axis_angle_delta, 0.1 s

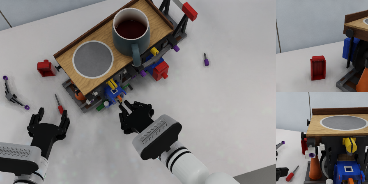R 393 -25 67, 81 34 -48, 39 -92 0, 10. L 429 152 52, 82 -35 -46, -39 -92 2, 53. Camera 166 10 922, 28 -9 -96, -29 -96 0

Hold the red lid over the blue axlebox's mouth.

right position: -1.4 -3.0 0.7; rotation: 0.04 0.67 -0.74 0.8; gripper: 0.9
left position: 3.5 1.0 0.6; rotation: 0.14 0.17 0.98 8.4; gripper: 5.4
